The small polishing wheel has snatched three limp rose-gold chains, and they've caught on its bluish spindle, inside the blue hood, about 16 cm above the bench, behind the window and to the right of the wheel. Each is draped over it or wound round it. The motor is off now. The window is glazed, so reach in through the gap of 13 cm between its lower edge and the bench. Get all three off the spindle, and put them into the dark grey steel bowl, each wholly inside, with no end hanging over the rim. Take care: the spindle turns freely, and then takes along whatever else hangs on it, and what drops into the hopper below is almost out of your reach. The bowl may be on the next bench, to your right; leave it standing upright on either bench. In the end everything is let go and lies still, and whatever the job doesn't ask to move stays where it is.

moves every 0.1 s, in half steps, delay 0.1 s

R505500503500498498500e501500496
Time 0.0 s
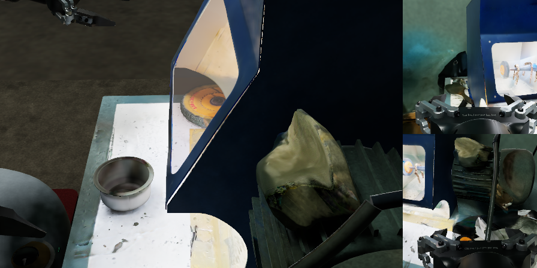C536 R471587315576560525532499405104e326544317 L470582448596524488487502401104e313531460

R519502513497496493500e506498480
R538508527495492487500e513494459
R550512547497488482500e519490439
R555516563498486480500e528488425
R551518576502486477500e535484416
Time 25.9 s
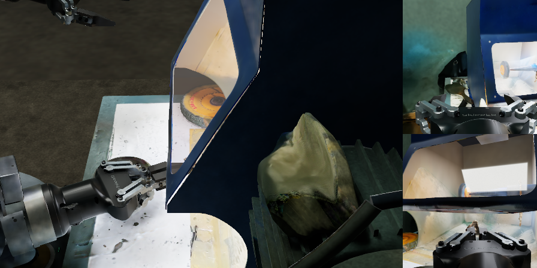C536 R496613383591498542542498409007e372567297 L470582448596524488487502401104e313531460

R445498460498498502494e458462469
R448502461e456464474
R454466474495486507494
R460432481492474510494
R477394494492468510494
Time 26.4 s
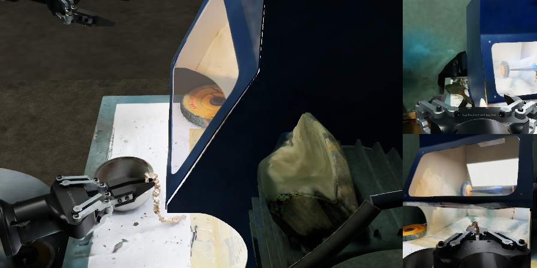C536 R484611375587504549549498413007e366555286 L470582448596524488487502401104e313531460

R485384515494466509494e538394403
R486378525493464507494e549392413
R481386530492464510494
R472416544493470507494
R465444553496478503494
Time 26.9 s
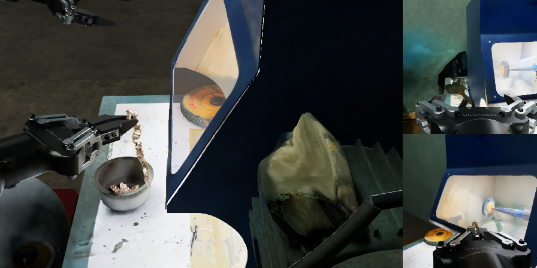C536 R479586378568517571572497431007e377530263 L470582448596524488487502401104e313531460

R466470547499486504494
R481482528498492502494
R483488526498494502494
R483494526
R483492526500496500494
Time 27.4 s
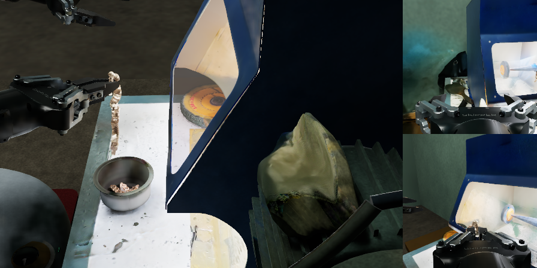C536 R473580386561520577579498438007e380526261 L470582448596524488487502401104e313531460

R488496521500496500494
R489496516
R490496514
R492496512500498502494
R492498512
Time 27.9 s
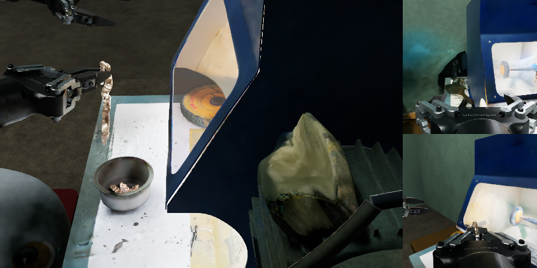C536 R470579390559521578580498440007e379528262 L470582448596524488487502401104e313531460

R492496512
R492496512500498500494
R495498507
R498498502
hold
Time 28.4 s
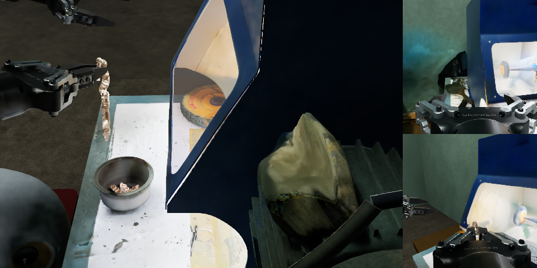C536 R468579392558521579581498441007e379529262 L470582448596524488487502401104e313531460

hold
hold
hold
hold
hold
